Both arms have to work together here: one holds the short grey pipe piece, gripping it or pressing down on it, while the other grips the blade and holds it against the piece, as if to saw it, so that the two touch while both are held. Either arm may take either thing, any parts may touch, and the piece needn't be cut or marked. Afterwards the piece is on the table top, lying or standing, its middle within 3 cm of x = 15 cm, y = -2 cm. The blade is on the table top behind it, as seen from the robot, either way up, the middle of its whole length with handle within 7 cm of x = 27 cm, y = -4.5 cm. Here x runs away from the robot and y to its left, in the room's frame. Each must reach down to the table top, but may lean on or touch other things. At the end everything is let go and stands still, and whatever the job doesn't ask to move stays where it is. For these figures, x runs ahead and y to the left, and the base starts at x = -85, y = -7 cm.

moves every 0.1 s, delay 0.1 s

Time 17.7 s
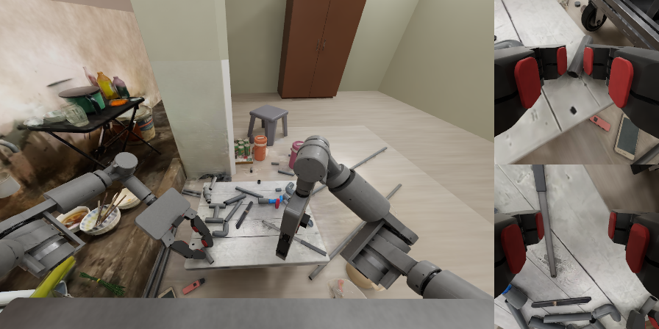C540 R539672333499600497445497417106e584599299 L454681328566566465451503413040e364594301 E500539

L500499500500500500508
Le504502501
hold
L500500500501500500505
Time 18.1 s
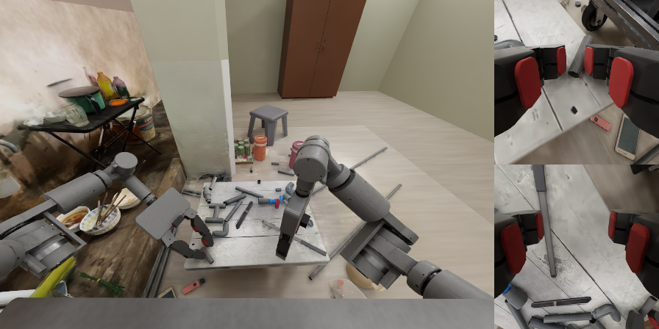C540 R539672333499600497445497417106e584599299 L454681328567566466451504413038e364594301 E500539

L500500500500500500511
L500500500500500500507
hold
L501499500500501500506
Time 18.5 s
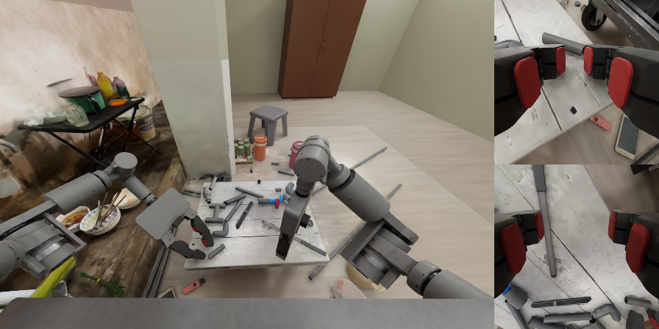C540 R539672333499600497445497417106e584599299 L454681328566566466451504413038e364594301 E500539

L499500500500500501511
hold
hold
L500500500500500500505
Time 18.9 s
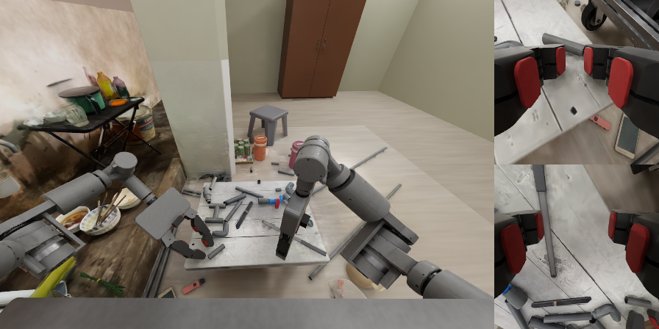C540 R539672333499600497445497417106e584599299 L454681328566567466451504413038e364594301 E500539

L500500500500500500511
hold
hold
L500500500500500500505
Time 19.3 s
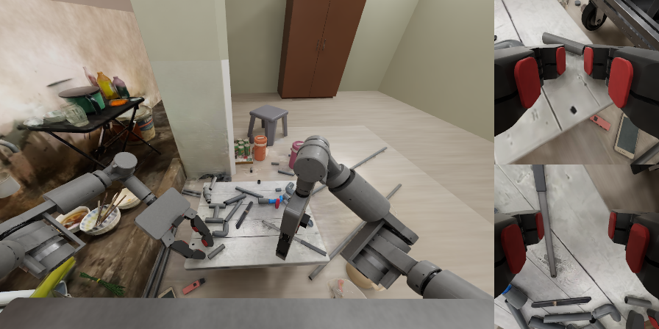C540 R539672333499600497445497417106e584599299 L454681328566567466451504413037e364594301 E500539

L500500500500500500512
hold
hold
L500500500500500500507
